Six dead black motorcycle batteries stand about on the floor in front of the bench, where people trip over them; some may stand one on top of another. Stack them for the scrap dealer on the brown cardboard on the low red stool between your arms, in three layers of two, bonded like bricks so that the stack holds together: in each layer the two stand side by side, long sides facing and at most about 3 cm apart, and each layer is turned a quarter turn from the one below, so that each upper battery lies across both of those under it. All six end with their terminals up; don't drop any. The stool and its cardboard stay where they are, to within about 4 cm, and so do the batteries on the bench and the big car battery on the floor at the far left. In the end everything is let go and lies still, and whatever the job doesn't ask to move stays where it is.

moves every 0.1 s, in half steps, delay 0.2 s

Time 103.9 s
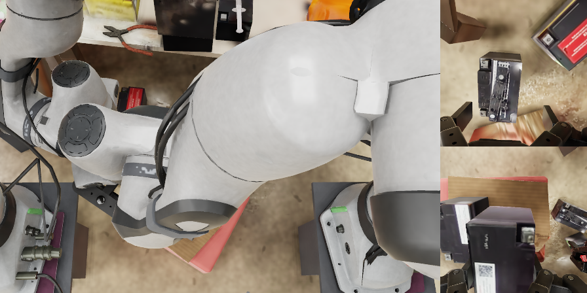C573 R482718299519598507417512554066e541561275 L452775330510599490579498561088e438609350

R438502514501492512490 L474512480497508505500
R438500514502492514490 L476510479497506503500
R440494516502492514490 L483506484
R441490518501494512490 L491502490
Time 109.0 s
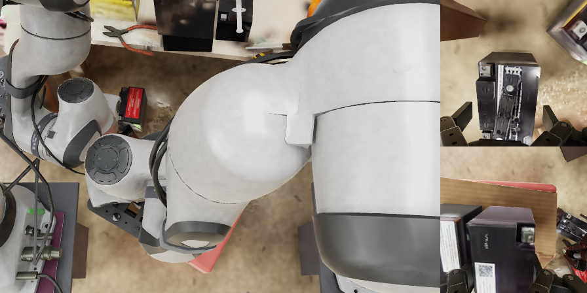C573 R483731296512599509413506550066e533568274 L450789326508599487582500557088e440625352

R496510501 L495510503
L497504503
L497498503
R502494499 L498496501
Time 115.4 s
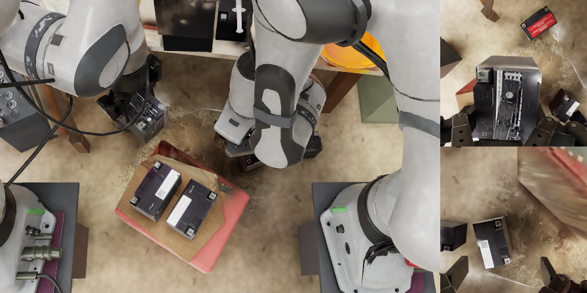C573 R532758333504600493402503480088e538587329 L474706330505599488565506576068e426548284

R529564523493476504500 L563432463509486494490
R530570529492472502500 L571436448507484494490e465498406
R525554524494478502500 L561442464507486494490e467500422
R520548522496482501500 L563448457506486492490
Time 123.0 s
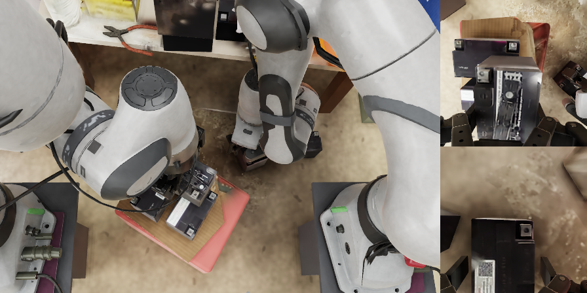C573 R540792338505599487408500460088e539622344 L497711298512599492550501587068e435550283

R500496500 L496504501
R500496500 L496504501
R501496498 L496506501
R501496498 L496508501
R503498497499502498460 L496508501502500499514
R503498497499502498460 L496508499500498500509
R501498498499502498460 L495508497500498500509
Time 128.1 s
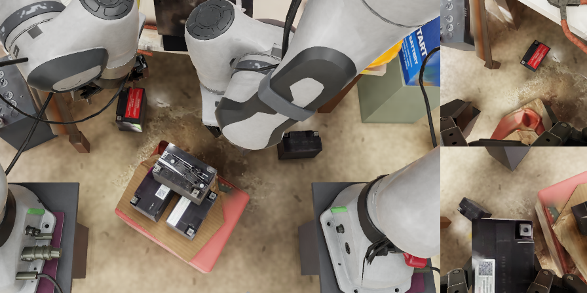C573 R524710327523597494424514437065e568551295 L456709340484599506590511543088e425549287

R437384489512486507490 L499522521503506497500
R435388488510486508490 L500522523501504498500
R428386486510486508490 L498524523501504498500
R423386481510486508490 L498526525501504498500
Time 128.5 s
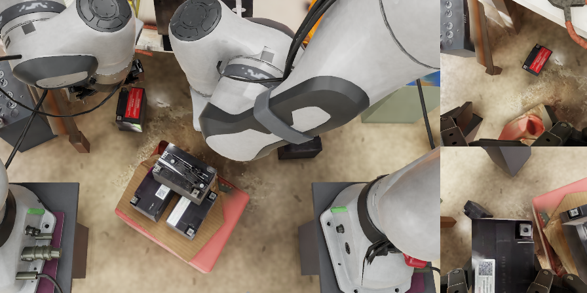C573 R521700321525597497426517435065e574548282 L454712341483598509591512539088e423550293

R421388481509488510490 L498526523501506498500
R415390477507488511490 L498530523501506498500
R414390471507488511490e549500458 L498532523503506497500
R414392471504488509490e544500472 L500532523503506497500
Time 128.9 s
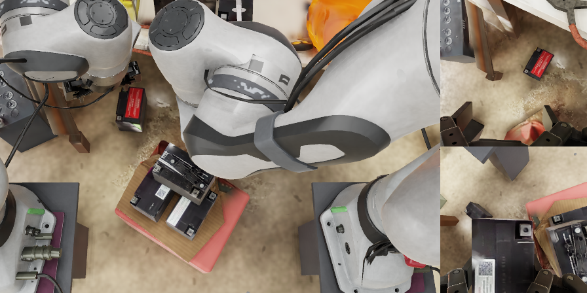C573 R516690314526597499428518433065e579547273 L451715343482598512592513536088e422551300

R410394465505490511490 L502536522504506499500
R407396460503492512490 L502538522504508499500
R409400462503492512490 L504538522504508501500
R408402456503492512490 L500544525505510503500
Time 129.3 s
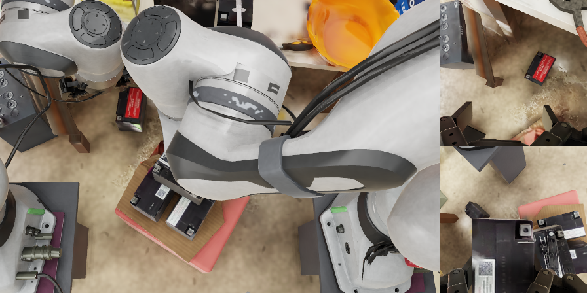C573 R510681306526597500431519430065e584547269 L449720345482597515594512533088e421554307

R406406450503492512490 L498548525507510502500
R406410448501492512490e511500503 L497550528507510504500
R404416442499492513490e506498509 L497556528509510504500
R401422437498492515490 L497562528510512506500
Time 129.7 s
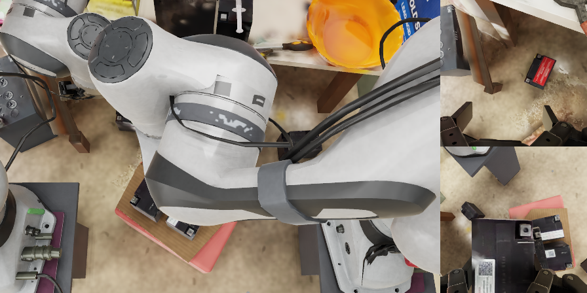C573 R504674298525597501434518427065e586547267 L447725346482597519595512528088e421558315

R403428438497494513490 L501564527511512503500e499556577
R401446437494492516490 L505574526513516503500e501566584
R400462433491490515490 L507582527515518502500
R400474435489490515490 L512582524513516503500
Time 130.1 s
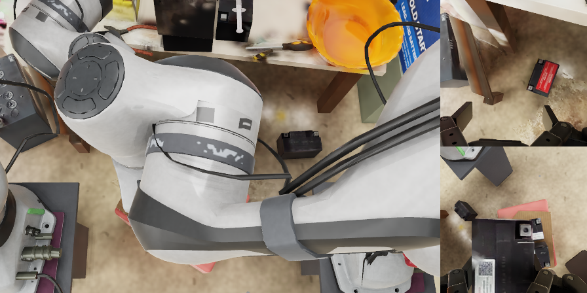C573 R498669287523597501436516425065e586547267 L444733349481595526597514522088e421564324

R403502445490488517490 L521592524515518502500
R406526456489488520490 L529598525519520501500
R411536467489488520490 L535598524519522501500e498610589
R422548479490488519490 L545602521520522499500e494620588
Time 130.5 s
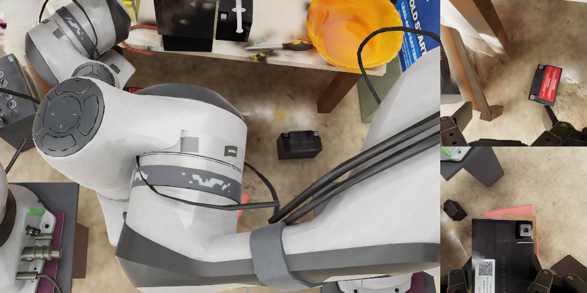C573 R493672277521598498440511421065e583547269 L443744352481591536598515513088e422574335

R431554489490488517490 L553602521520522497500
R435558496492486519490 L556604525520522497500
R438534502494488516490 L544582519514514496500e474612560
R437532506496488516490 L544576519512512497500e470610553
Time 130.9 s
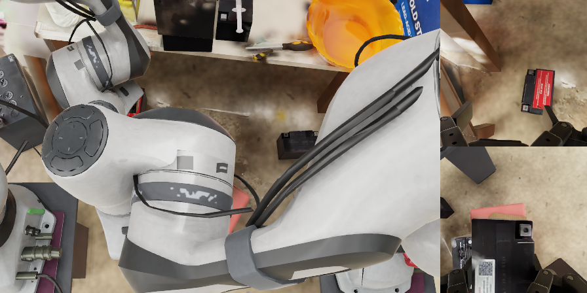C573 R491684274519598494442506419065e575548273 L447757355486586549599515502088e424589345

R436524508498488517490 L544570518512510497500
R435524513500488516490 L539564521510510497500
R437520512500488516490 L534558518508510500500e465590532
R438514514500490516490 L529550515506508500500e461580527
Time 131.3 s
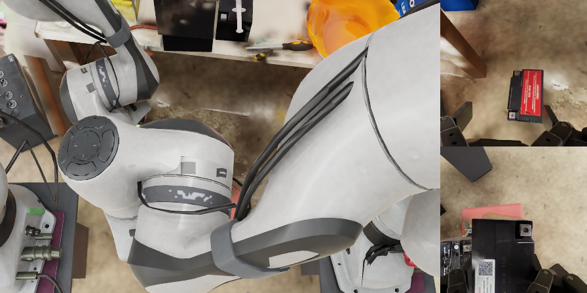C573 R491693273519598492445504417065e568549277 L452766358491583556599513496088e423602351

R438502514500492516490 L521536511504506501500
R436496517502492516490 L515532509
R436494517502492516490 L513526509
R436492517502492516490 L513522509501502502500e459544511
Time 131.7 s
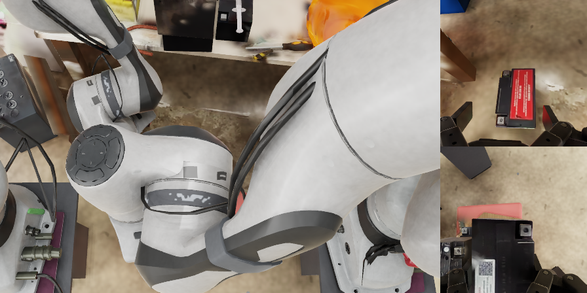C573 R491698273519598491446503416065e564550280 L455772359494581559599513493088e422611354

R438494516502494514490 L513522509e459542511
R438496516502494514490 L510522508501502502500
R438496516502494514490 L508524506
R436492517502496516490 L508520506501502502500
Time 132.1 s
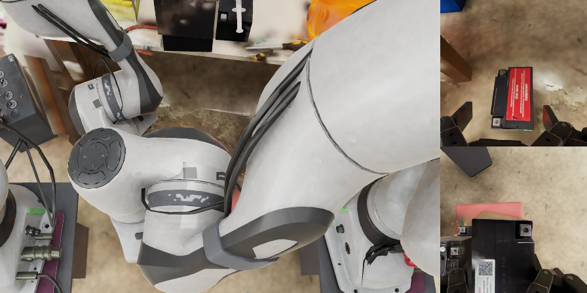C573 R491701273519598492448503415065e562551281 L456775359495580559599513492088e420615355

R436486515502496516490 L508512506
R436482515502498516490 L508508506
R438478514502498516490 L506504507
R438476514504498515490 L504502507
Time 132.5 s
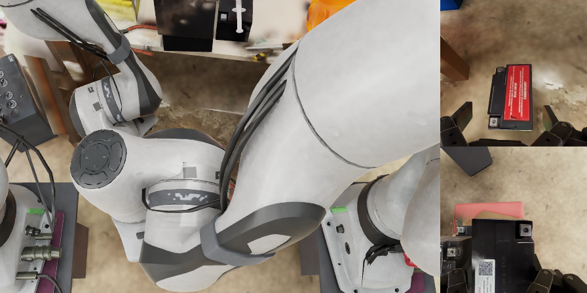C573 R491703273519598491449502414065e560551282 L456777359495580559599512492088e418618355

R438476516504498515490 L504500507
R446476514503498512490 L503500505
R459480511502500508490
R477488506
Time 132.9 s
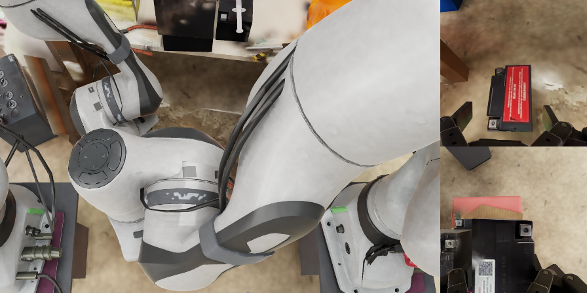C573 R486701274514599493449501414065e560551282 L457778360495580560599513491088e418618356

R492496502
R504502499
R508504498
R508504498
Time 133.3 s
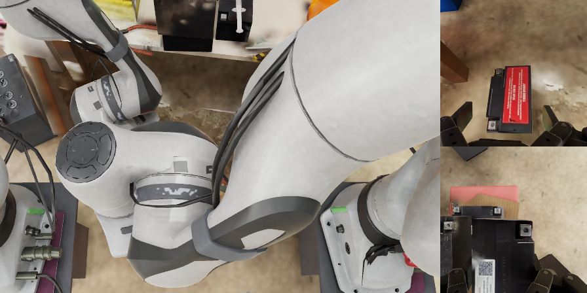C573 R482699275512599493449500414065e560551283 L457778360494580559599513491088e416619356

R508504498
R508502498
R506502498
R506500498
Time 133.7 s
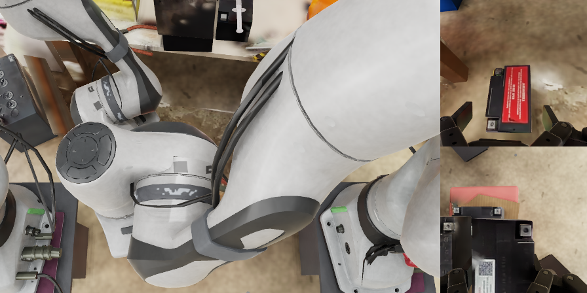C573 R483700275512599493449500414065e560552283 L457778360495580559599513491088e416619356

hold
hold
hold
hold
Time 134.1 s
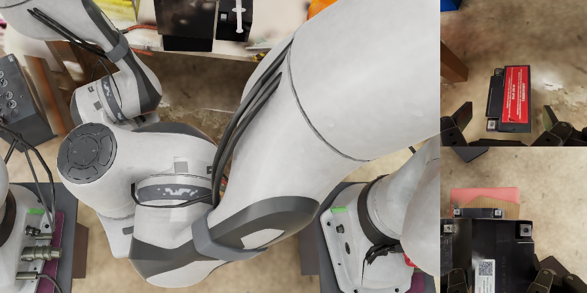C573 R483700275513599493449500414065e560552283 L457778360495580560599513491088e416619356

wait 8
R505504511 L497506505502500501500
R512510522 L497514511504500501500
R516518531 L496524517
R520524536 L497534519506500498500
R515532533 L497544521
R509538529499496504490 L499548521
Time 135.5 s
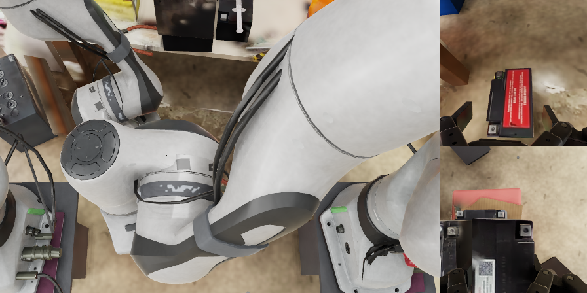C573 R486701277514599493448501415065e560552283 L456779362494579561598515491088e417620356

R501532518497494505490 L504542515
R496536509497494505490 L507540513e486542504
R493536504497494505490 L509536512e484540502
R490538501497494505490 L509534510
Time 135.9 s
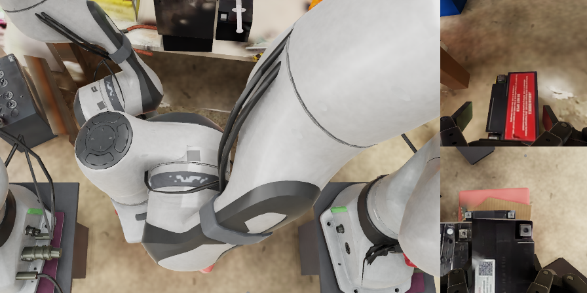C573 R488704281514599494447502415065e559552285 L455783366492578562598516493088e418624356

R492538500497496503490e467518533 L506534509
R491536498e468518535 L504534509
R491534498 L504534507
R488532495 L505532505497504497500
